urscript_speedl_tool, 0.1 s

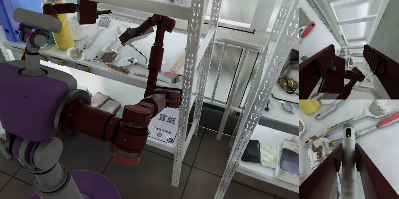R -128 812 1228, -53 73 43, 74 15 66, 20. L -205 627 1280, 88 17 44, 19 -98 -1, 52. Base. Head 0 46. Camera 867, 0 71 70, 100 0 0

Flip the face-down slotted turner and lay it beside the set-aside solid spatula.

speedl(in_tool([-0.048, -0.027, -0.019, 0.24, -0.12, -0.63]), a=5) # right
rq_move(255) # right
speedl(in_tool([0.000, 0.000, 0.000, 0.00, 0.00, 0.00]), a=5) # left
rq_move(111) # left
set_base([0.000, 0.000, 0.00])
set_head([0.00, 0.00])
